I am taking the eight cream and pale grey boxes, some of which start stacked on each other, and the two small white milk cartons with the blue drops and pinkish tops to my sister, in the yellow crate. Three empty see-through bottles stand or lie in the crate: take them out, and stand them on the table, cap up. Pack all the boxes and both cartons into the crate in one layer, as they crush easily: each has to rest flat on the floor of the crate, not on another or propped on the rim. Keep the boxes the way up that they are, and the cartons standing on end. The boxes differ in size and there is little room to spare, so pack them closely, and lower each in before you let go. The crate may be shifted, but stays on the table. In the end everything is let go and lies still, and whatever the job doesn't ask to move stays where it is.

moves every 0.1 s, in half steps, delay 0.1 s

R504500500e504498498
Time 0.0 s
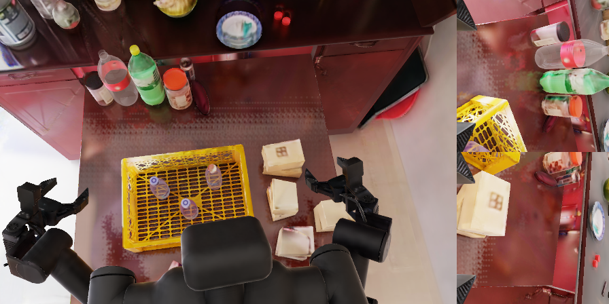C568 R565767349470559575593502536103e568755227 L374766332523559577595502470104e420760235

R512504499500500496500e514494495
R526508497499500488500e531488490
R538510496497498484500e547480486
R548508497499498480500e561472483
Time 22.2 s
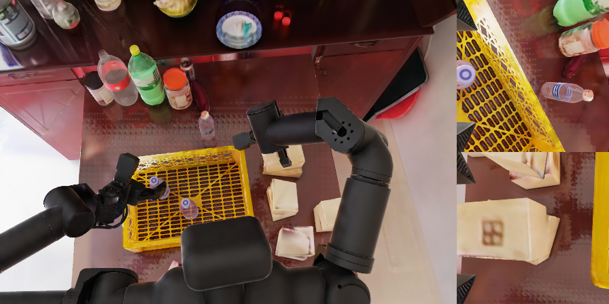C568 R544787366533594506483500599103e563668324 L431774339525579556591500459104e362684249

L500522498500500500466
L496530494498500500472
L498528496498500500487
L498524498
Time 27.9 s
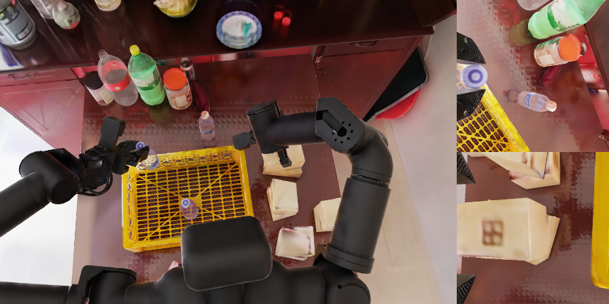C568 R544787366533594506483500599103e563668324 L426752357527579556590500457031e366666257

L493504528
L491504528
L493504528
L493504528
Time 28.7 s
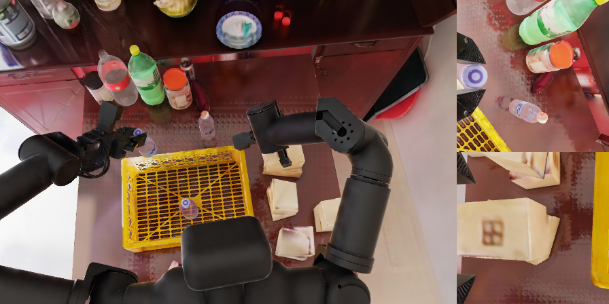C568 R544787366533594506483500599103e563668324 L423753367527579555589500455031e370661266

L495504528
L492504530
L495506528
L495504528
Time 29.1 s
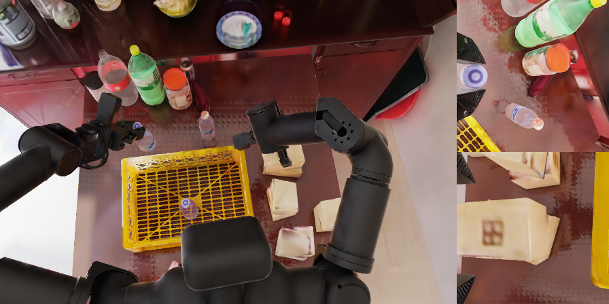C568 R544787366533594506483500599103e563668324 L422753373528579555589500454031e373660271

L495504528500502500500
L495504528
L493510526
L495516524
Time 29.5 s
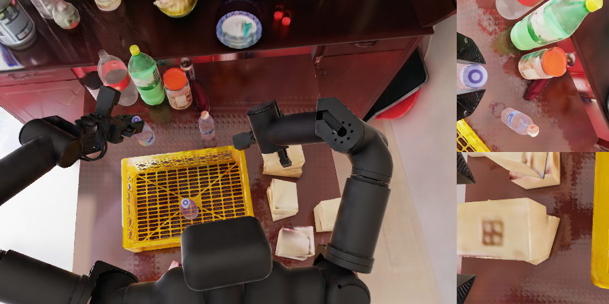C568 R544787366533594506483500599103e563668324 L420754379529579554589500454031e375659276

L495520522
L495520522500502500500
L495518522
L495518522
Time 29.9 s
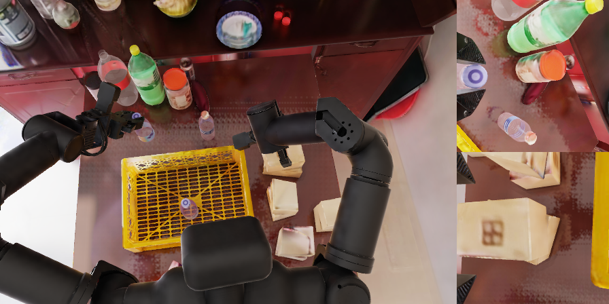C568 R544787366533594506483500599103e563668324 L419757384529579554588500453031e377661280

L497518524
L497518522500502500500
L497524514
L498528508
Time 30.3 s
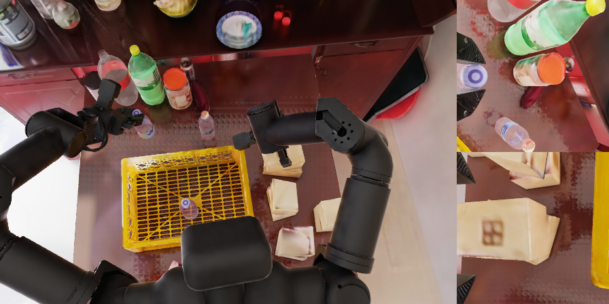C568 R544787366533594506483500599103e563668324 L418761388529578554588500453031e379663284

L500530504
L502530506
L502530506
L500532504
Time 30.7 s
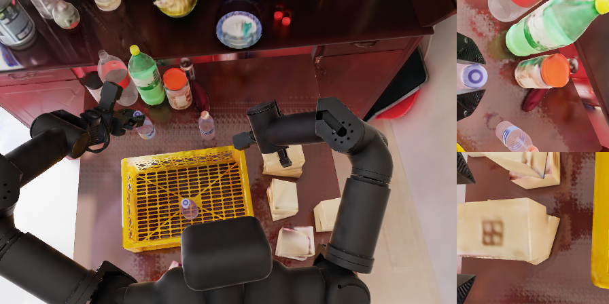C568 R544787366533594506483500599103e563668324 L417767390529579554588500453031e381666287

L500532504
L500530504
L502516504
L502516502
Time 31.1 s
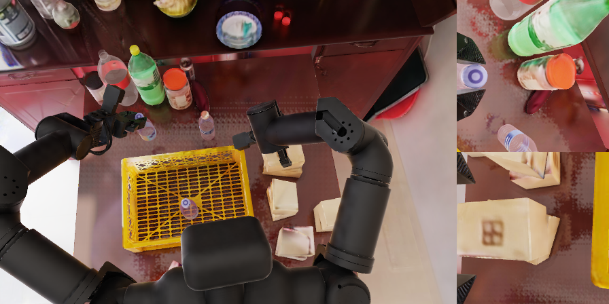C568 R544787366533594506483500599103e563668324 L417773390529579554588500453031e381669289

L504518502
L502522498
L500520500
L500516502
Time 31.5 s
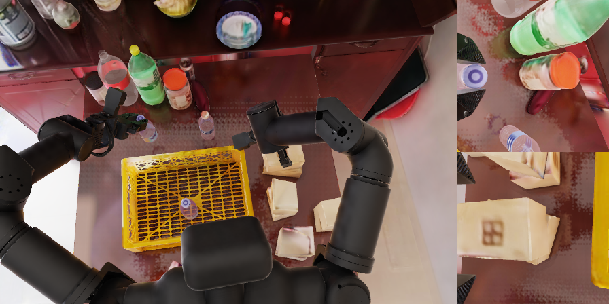C568 R544787366533594506483500599103e563668324 L417776390530579554588500452031e382671291

L502516502
L502514502
L500512500
L500510500
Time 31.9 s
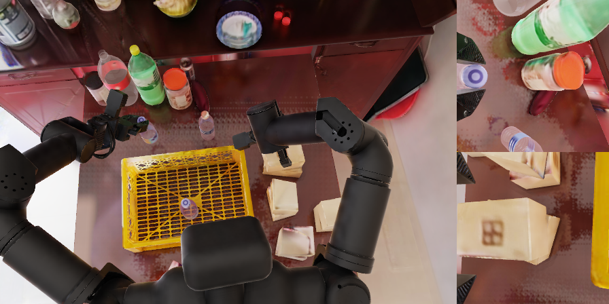C568 R544787366533594506483500599103e563668324 L417779390530579554588499452031e382672292

L500510502
L500510502
L502508502
L502508502
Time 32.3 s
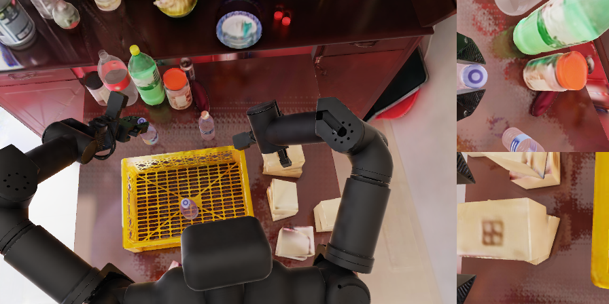C568 R544787366533594506483500599103e563668324 L417781390530579554588499452031e382674292

L502508502
L500508502
L500508502
L500508502
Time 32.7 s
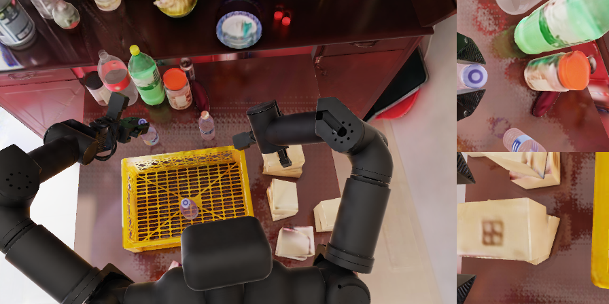C568 R544787366533594506483500599103e563668324 L417783390530579554588500453031e383675293

L502510502
L502508502
L502506500
hold
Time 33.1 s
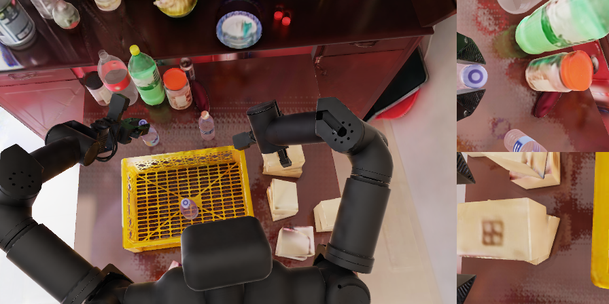C568 R544787366533594506483500599103e563668324 L417784390530579554588499452031e383676293

hold
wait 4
L500504502
L500510502
L500514500
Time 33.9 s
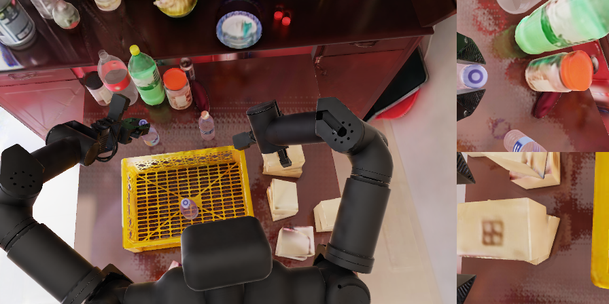C568 R544787366533594506483500599103e563668324 L417785391529579554588500452031e383676294

L500514498
L502512498
L502510498
L500510500
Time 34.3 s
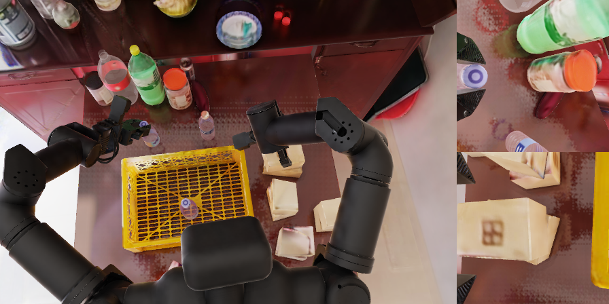C568 R544787366533594506483500599103e563668324 L417788390530579554588500452031e384678294

L500510500
L502510500
L500508500
L500508500
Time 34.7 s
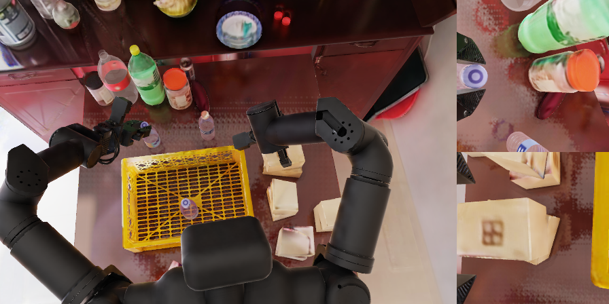C568 R544787366533594506483500599103e563668324 L417789391529579554588500452031e384679295

L500510500
L502510500
L502510498
L502508498
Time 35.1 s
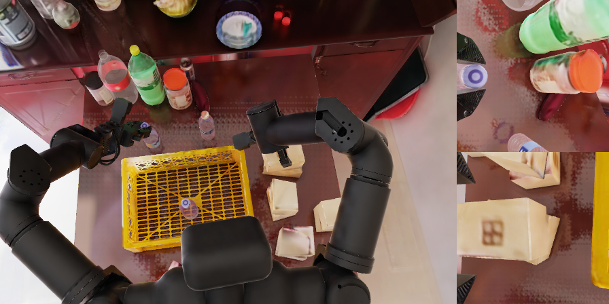C568 R544787366533594506483500599103e563668324 L417791391529579554588500453031e384680295

L500504500
hold
hold
hold
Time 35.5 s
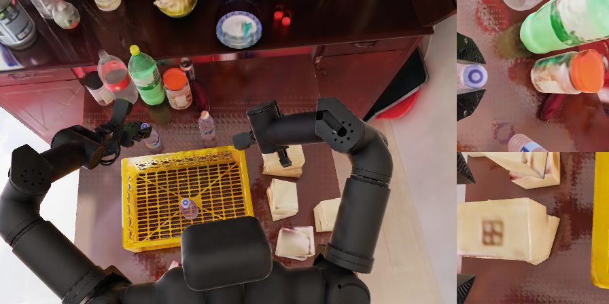C568 R544787366533594506483500599103e563668324 L417792391529579554588500452031e384681296

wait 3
L500500500500500500540
L500500500500500500540
L500500500500500500540
L500500500500500500540
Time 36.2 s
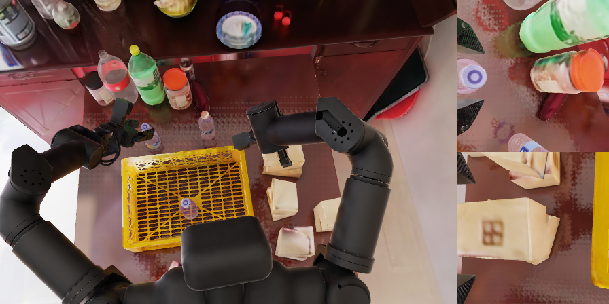C568 R544787366533594506483500599103e563668324 L417792391529579554588500452063e384681296

L500500500500500500534
L500500500500500500523
L500500500500500500510
hold
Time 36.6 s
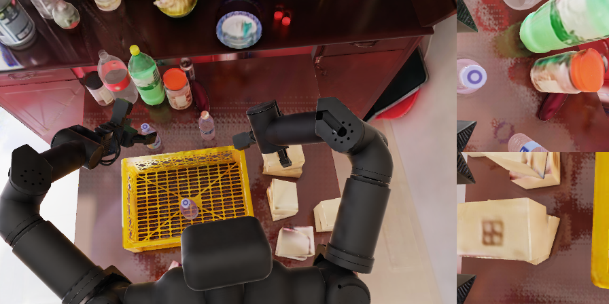C568 R544787366533594506483500599103e563668324 L417792391530579554588500452103e384680295

hold
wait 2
L500460500
L500420500
L498404508
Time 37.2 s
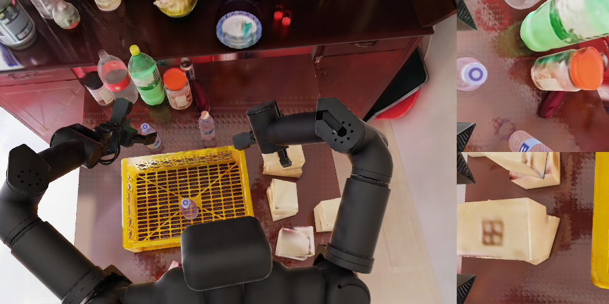C568 R544787366533594506483500599103e563668324 L418785390530579553588499452104e384677294

L496412506
L496450502
L498480504
L498500496
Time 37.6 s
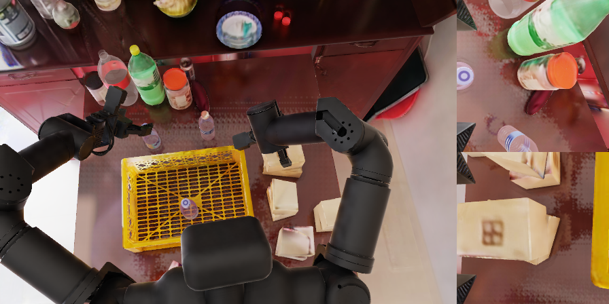C568 R544787366533594506483500599103e563668324 L418774391530578555588500452104e382670291

L498502496
L496502496
L496502498
L496502498
L498502498
L498502498
L496502498
L496502498
hold
L498502498
L498502498
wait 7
L504502494e500500500
L519510483498498500500e496502498
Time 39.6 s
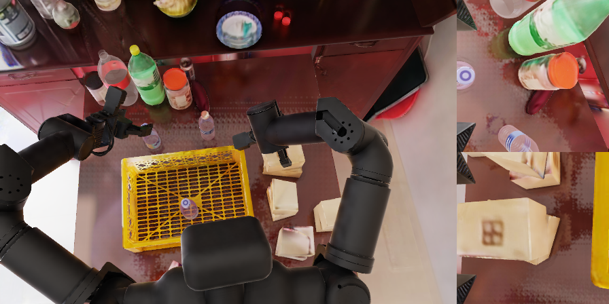C568 R544787366533594506483500599103e563668324 L418775390529579554588500452104e382670290

L542518464494496498500e492506494
L565524443492494496500e488508491
L580528424492494496500e487512487
L591526405490494497500e483514485
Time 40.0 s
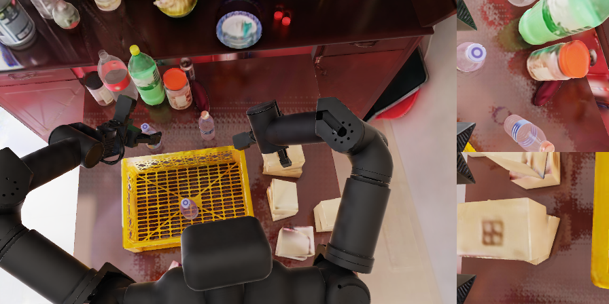C568 R544787366533594506483500599103e563668324 L428780380527581552590497457104e380671288

L596518389488494497500e483514481
L597508375486498499500e481514479
L589498367486500501500e481516479
L579486364488500503500e481516477
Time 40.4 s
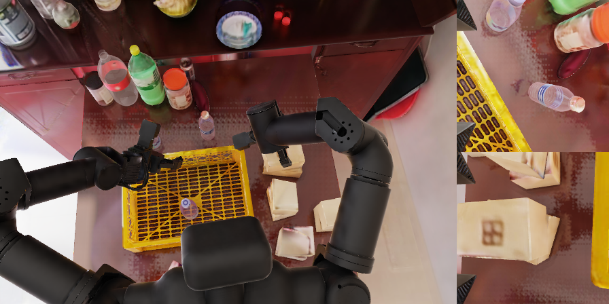C568 R544787366533594506483500599103e563668324 L444782358524585546592495461104e377674285

L567478365490502505500e483514477
L555472375492506506500e485512479
L542472388494506506500e487510481
L529472407498506506500e489510483
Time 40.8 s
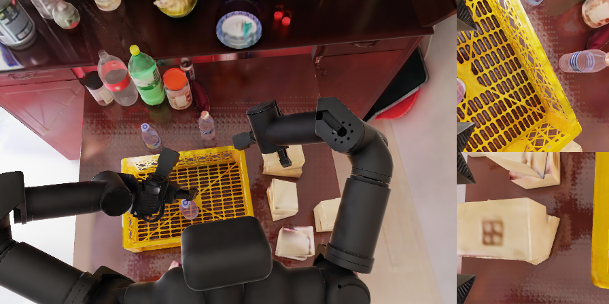C568 R544787366533594506483500599103e563668324 L456777329518590539592499460104e373677281

L520478431498506504500e491508487
L512486461e494504492
L507492486e498502498
L502496498
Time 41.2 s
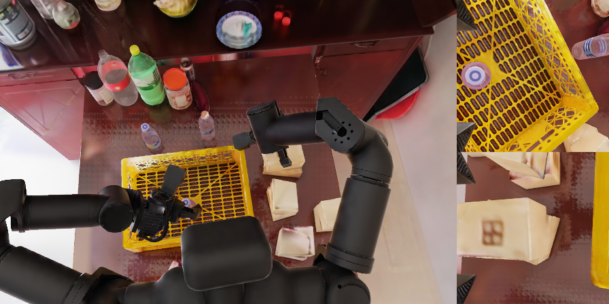C568 R544787366533594506483500599103e563668324 L458774319518591538591500458104e372678279

hold
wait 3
L502510502502500500494
L500522502500500500494
L498532496498500500487
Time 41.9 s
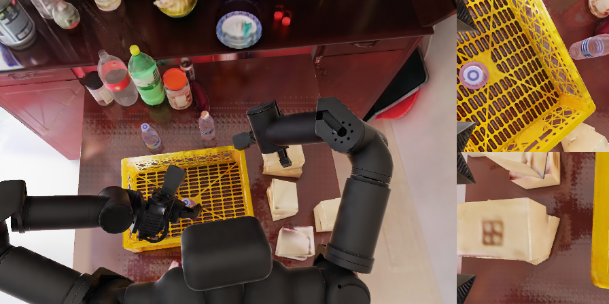C568 R544787366533594506483500599103e563668324 L458776320518590539591500458100e372679279

L500528498500500500487
L500526494498500502487
L500524496498500502487
L498518500498500500487
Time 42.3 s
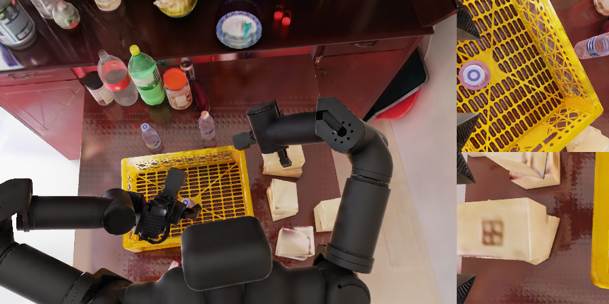C568 R544787366533594506483500599103e563668324 L458780320518590539591500458084e373681281

L498518498498500500487
L498516500500500500490
L500518498500500500495
L500516498
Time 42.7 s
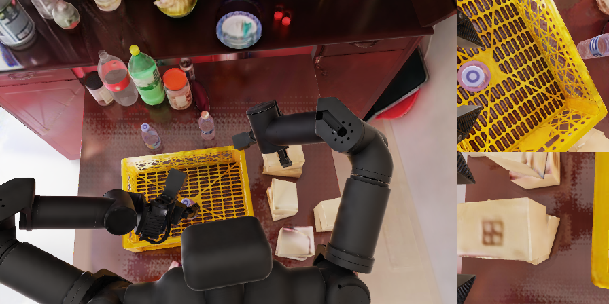C568 R544787366533594506483500599103e563668324 L458783320518590539591500458071e373682282

L500514496
L500514498
L500514498
L500512498
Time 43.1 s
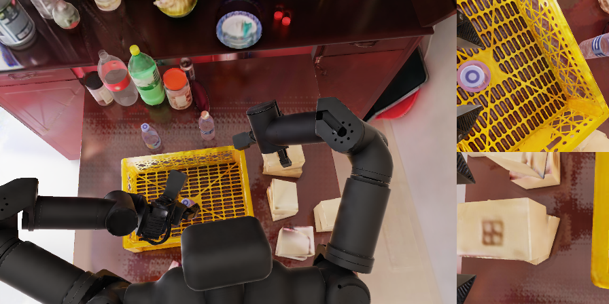C568 R544787366533594506483500599103e563668324 L458785320518590539591500458071e373683282

L500512498
L500512498
L500512498
L502512498
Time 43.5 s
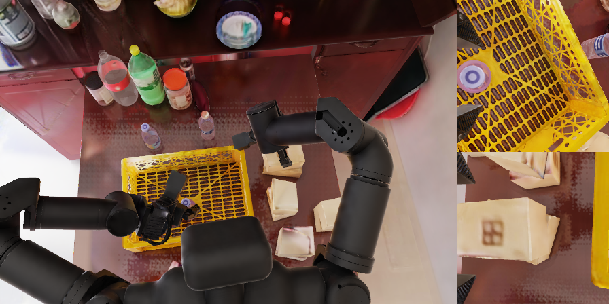C568 R544787366533594506483500599103e563668324 L458787320518590539591500458071e374684283

L502512498
L500512498
L500512498
L500508498
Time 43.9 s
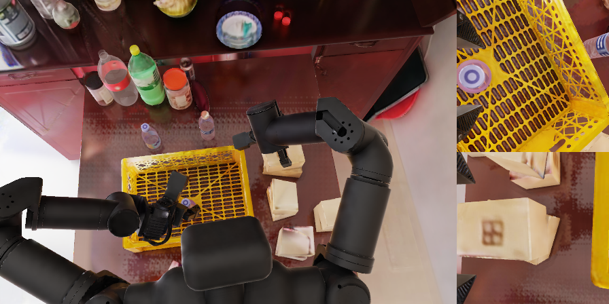C568 R544787366533594506483500599103e563668324 L458789320518590539591500458071e374685283

L500506498
hold
hold
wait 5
L500500500500500500494
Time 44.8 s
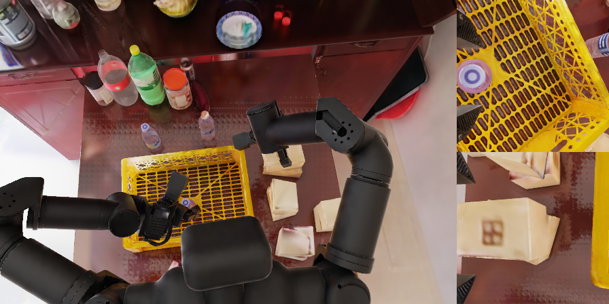C568 R544787366533594506483500599103e563668324 L458789320518591539591500458071e374686284

L500500500500500500494
L500500500500500500487
L500500500500500500487
L500500500500500500487
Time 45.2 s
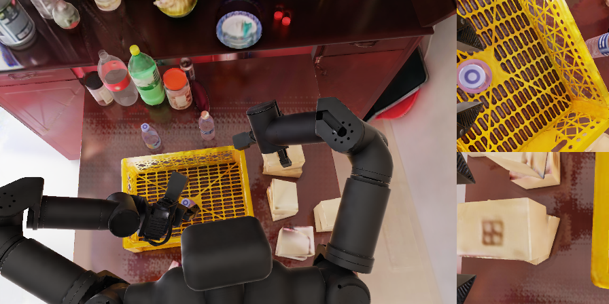C568 R544787366533594506483500599103e563668324 L458789320518591539591500458059e374686284

L500500500500500500487
L500500500500500500487
L500500500500500500487
L500500500500500500487
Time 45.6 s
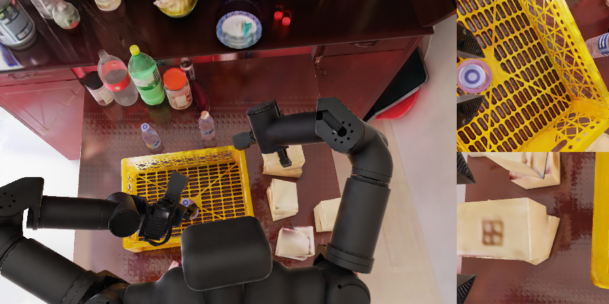C568 R544787366533594506483500599103e563668324 L458789320518591539591500458043e374686284

L500500500500500500487
L500500500500500500487
L500500500500500500487
L500500500500500500487
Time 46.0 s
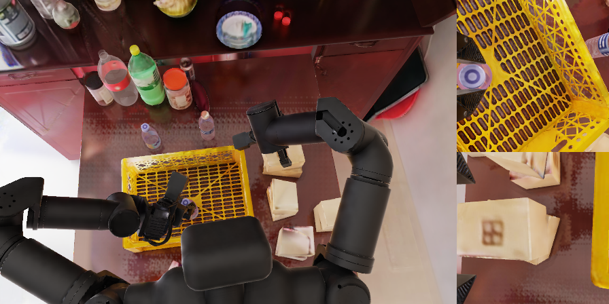C568 R544787366533594506483500599103e563668324 L458789320518591539591500458031e374686284

L500500500500500500487
L500500500500500500494
L500500500500500500494
L500454500500500500494
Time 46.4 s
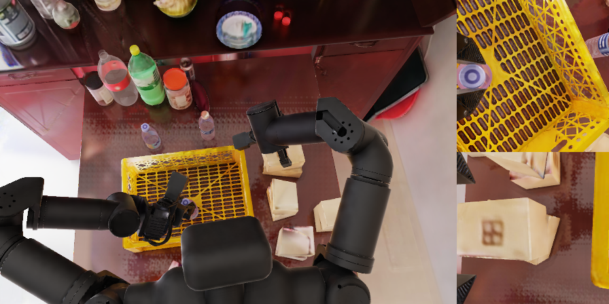C568 R544787366533594506483500599103e563668324 L458789320518591539591500458031e374684283

L500410500500500500504
L503380514
L501378516
L501378516506500500500
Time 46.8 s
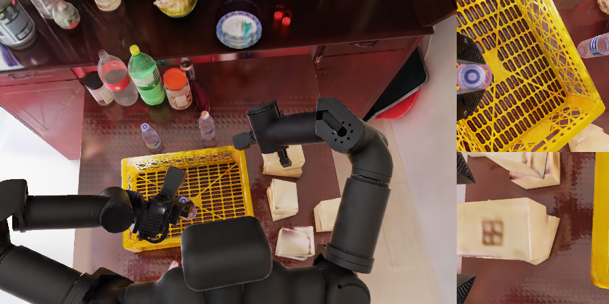C568 R544787366533594506483500599103e563668324 L458771318517592536591499458031e372676277

L499380516506500500500
L499378518508500500500
L499378516508500498500
L501424516508500498500
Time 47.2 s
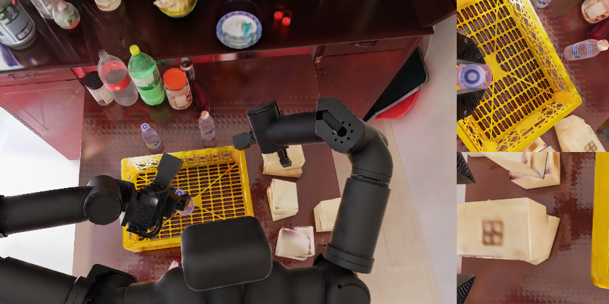C568 R544787366533594506483500599103e563668324 L458751318517592535591499458031e370667271

L499470516506500500500
L498496502
L500496502
hold
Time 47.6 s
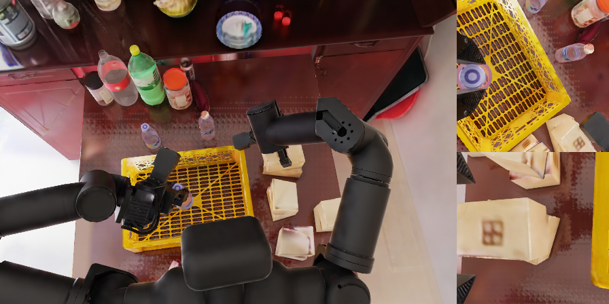C568 R544787366533594506483500599103e563668324 L458745319518591538591500458031e370664269

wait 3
L500498508e500502502
L501498528504502500500e503502510
L503498554506504498500e509502520
L504500576508504498500e512504533
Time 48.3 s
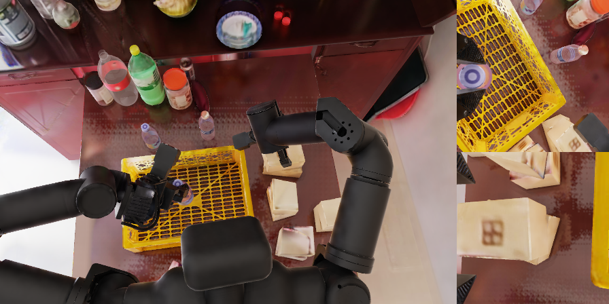C568 R544787366533594506483500599103e563668324 L458744326519590540590501456031e372665272

L501500596508506500500e518508543
L502506606508508500500e523514551
L502510618508506500500e527520558
L500518618504506500500e531528562
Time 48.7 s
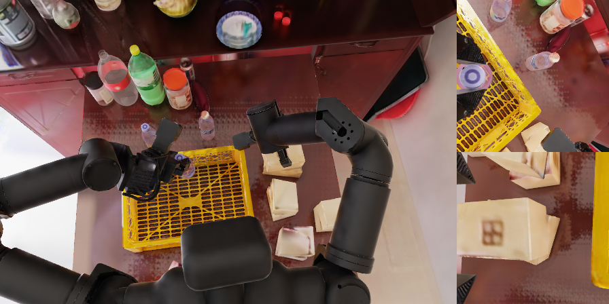C568 R544787366533594506483500599103e563668324 L459743345520587545588504452031e375666279

L498526618502506500500e535536562
L494538612e537542562
L491548600496502500500e539548558
L487556585494500502500e539554552
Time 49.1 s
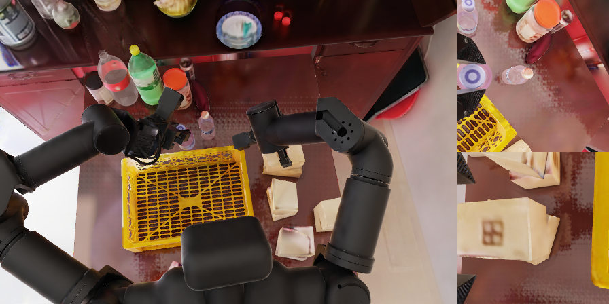C568 R544787366533594506483500599103e563668324 L457748370522586547586506449031e382673291

L484564571490496499500e538556546
L485568553488496497500e536556538
L482568537488496499500e530552530
L485562523486494499500e527544523
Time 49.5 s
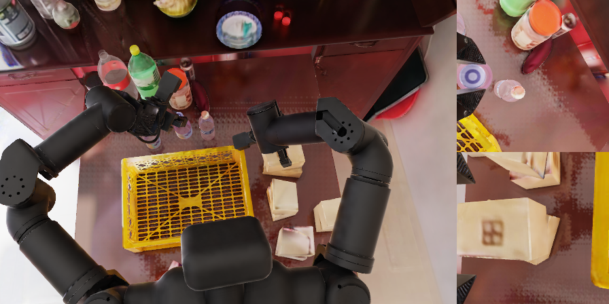C568 R544787366533594506483500599103e563668324 L452761385520589541587503450031e389684300

L489550513488496499500e521534517
L494532506494498498500e512520509
L500514500e502508502
L498504500
